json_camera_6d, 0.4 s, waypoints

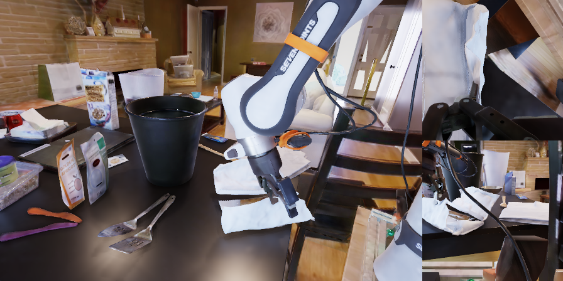R 186 175 575, 39 91 15, 22 7 -97, 89. Camera 481, 3 -91 -41
{"arm": {"position": [0.186, 0.175, 0.575], "rotation": [0.895, -0.413, 0.169, 0.216, 0.068, -0.974], "gripper": 0.089}}

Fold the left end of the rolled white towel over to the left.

{"arm": {"position": [0.208, 0.214, 0.531], "rotation": [0.872, -0.489, 0.038, 0.216, 0.313, -0.925], "gripper": 0.089}}
